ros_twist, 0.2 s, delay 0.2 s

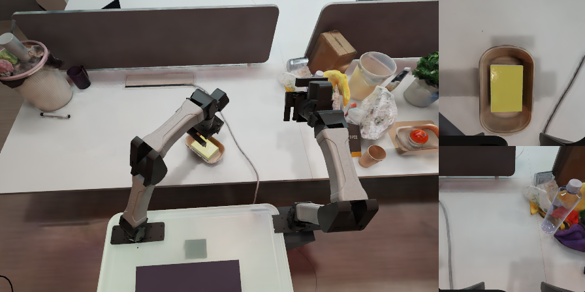R 340 -312 251, 78 -2 -63, -2 -100 0, 74. L 320 6 144, 23 11 -97, 72 -69 9, 73. Camera -162 2 957, 48 -3 -88, -7 -100 0

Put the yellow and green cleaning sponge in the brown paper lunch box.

right_twist: {linear: {x: 0.000, y: 0.000, z: 0.000}, angular: {x: 0.00, y: 0.00, z: 0.00}}
right_gripper: {position: 0.074}
left_twist: {linear: {x: -0.020, y: -0.020, z: 0.001}, angular: {x: 0.00, y: 0.00, z: 0.00}}
left_gripper: {position: 0.073}
